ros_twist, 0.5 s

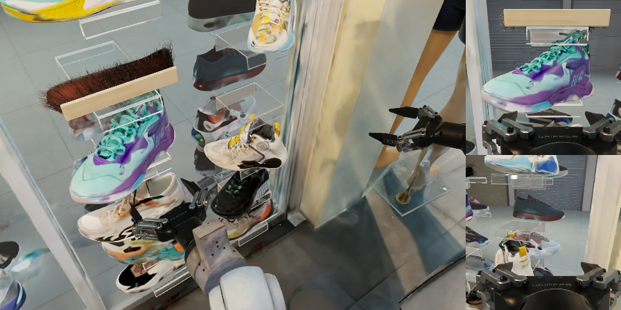R 419 -323 761, 92 27 -27, 29 -96 1, 103. L 529 168 747, 99 0 -17, 0 -100 0, 103. Camera 71 306 1294, 59 -40 -70, -56 -83 0

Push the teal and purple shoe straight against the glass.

right_twist: {linear: {x: 0.000, y: 0.000, z: 0.000}, angular: {x: 0.00, y: 0.00, z: 0.00}}
right_gripper: {position: 0.103}
left_twist: {linear: {x: 0.057, y: 0.009, z: -0.010}, angular: {x: -0.01, y: 0.01, z: 0.00}}
left_gripper: {position: 0.103}
